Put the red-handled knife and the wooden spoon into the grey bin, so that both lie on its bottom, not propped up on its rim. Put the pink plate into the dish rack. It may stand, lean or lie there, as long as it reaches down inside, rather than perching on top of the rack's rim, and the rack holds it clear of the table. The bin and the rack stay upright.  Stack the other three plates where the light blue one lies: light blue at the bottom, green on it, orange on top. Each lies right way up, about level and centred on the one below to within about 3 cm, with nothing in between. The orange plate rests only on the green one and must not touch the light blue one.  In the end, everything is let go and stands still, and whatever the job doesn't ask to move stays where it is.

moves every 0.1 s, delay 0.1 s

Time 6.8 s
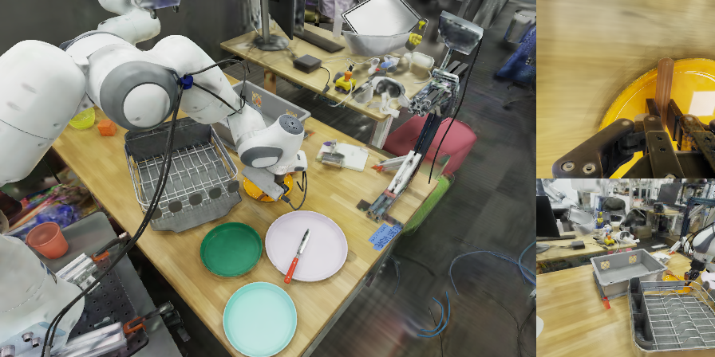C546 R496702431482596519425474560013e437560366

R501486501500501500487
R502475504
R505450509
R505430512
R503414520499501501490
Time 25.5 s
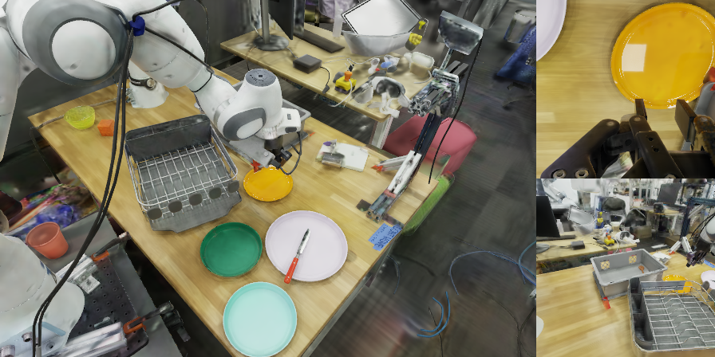C546 R503672426511597521425494565034e427537356

R494504398501488498500
R495505400501488498500
R495505400500488498500
R496506401500488497500
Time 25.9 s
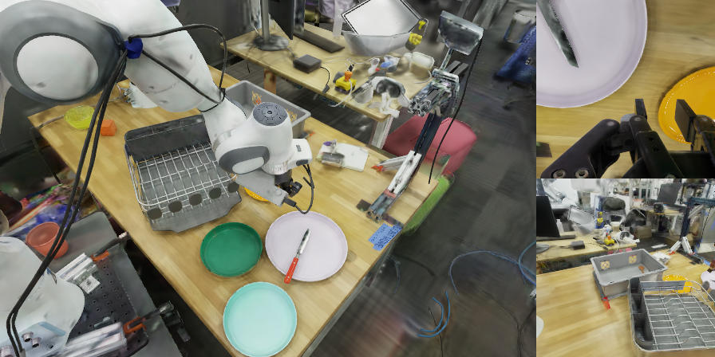C546 R508676398510597523418495557034e432534341

R496508403500488497505
R496511405500488497505
R496516412500489497505
R496521420500489497500
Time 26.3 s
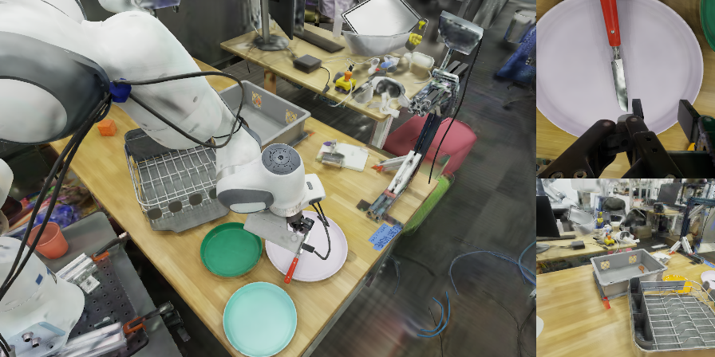C546 R512680370510596524412497548039e436534326

R494526445500491497500
R493529467500492498500
R491522487500494499500
R492514497500496499500
